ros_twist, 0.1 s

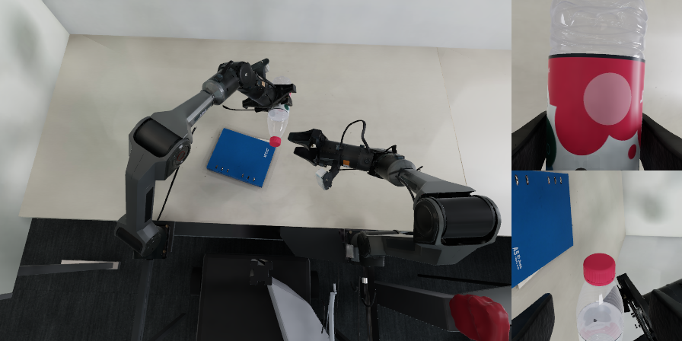R 254 -93 170, 34 87 -37, 16 33 93, 67. L 399 -51 131, 14 -54 -83, 2 -83 55, 60. Camera -41 15 878, 29 0 -96, 3 -100 1

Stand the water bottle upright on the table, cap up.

right_twist: {linear: {x: 0.000, y: 0.002, z: -0.003}, angular: {x: 0.00, y: 0.00, z: 0.00}}
right_gripper: {position: 0.066}
left_twist: {linear: {x: 0.000, y: 0.000, z: 0.000}, angular: {x: 0.00, y: 0.00, z: 0.00}}
left_gripper: {position: 0.053}
